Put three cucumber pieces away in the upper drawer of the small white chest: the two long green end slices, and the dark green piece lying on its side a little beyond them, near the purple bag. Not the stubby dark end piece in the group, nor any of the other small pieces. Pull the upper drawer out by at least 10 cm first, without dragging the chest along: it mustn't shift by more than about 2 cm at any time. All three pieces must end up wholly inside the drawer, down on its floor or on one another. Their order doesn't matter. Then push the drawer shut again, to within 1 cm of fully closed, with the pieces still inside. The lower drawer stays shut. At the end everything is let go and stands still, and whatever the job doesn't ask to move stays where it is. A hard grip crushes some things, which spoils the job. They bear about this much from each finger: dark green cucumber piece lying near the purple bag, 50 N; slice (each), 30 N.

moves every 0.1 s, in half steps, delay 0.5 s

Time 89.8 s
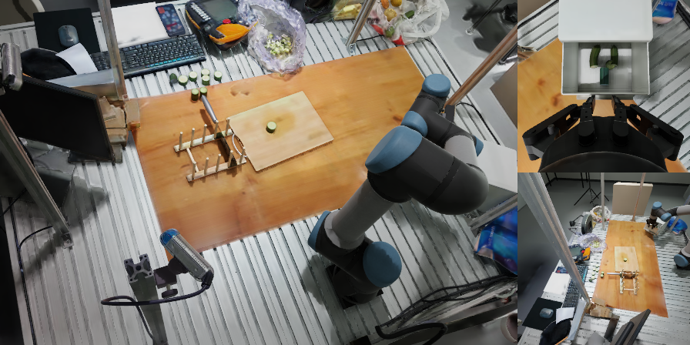C562 R684800441528596493473501404034

R553504484
R553504484
R552504486
R547504485
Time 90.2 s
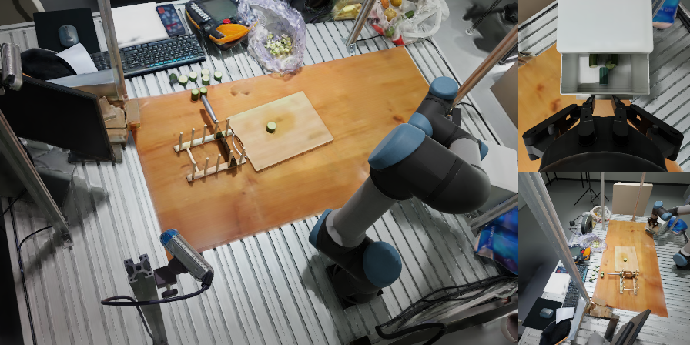C562 R689800439528596492473500404034

R547504485
R547502485
R549502486
R552502486
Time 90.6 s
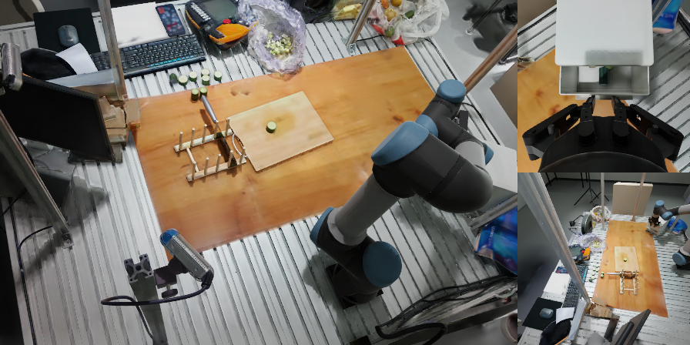C562 R695801438528596492473500404034

R541502489
R535504490
R527504492
R520504493
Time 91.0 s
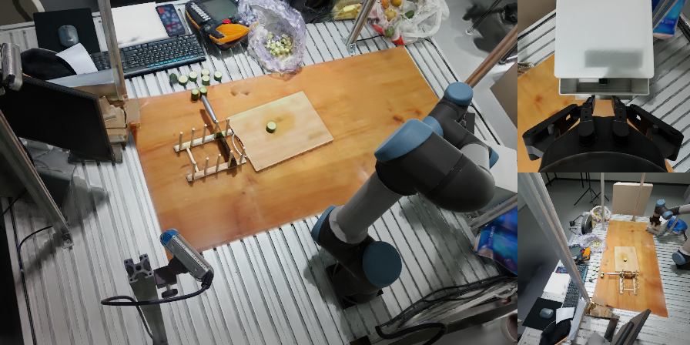C562 R700801436528596492473500404034

R514504496
R498500499
R485498503
R475496507
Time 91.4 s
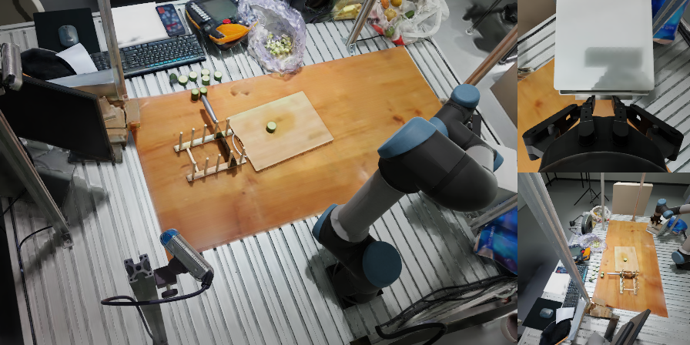C562 R704801435528596492473500404034

R470494508
R466488508
R464482507
R464476507
